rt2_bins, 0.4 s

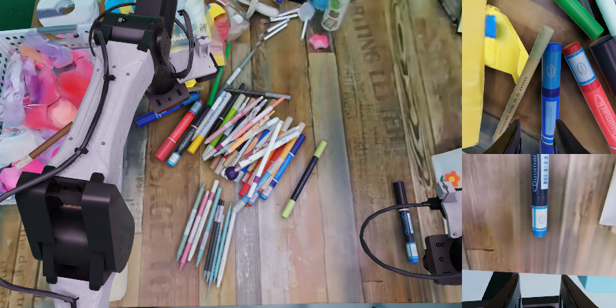R 141 -315 91, -1 1 -100, -9 -100 -1, 29. L 510 74 55, 17 -5 -98, -93 -32 -15, 26. Camera 157 8 723, 31 -5 -95, -15 -99 0

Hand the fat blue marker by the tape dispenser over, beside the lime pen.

0 128 128 128 128 128 128 179 126 129 120 129 131 128 186
